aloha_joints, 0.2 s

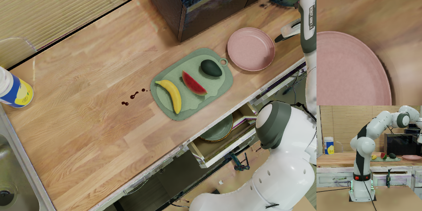R joints -69 43 8 -64 13 100 -8, 389 -609 74, 22 26 -94, -17 -94 -30, 34. Camera 244 83 991, 21 -15 -97, -57 -82 0
[-1.199, 0.750, 0.147, -1.120, 0.225, 1.751, -0.135, 0.37]

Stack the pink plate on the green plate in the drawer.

[-1.166, 0.821, 0.145, -1.053, 0.223, 1.768, -0.108, 0.37]
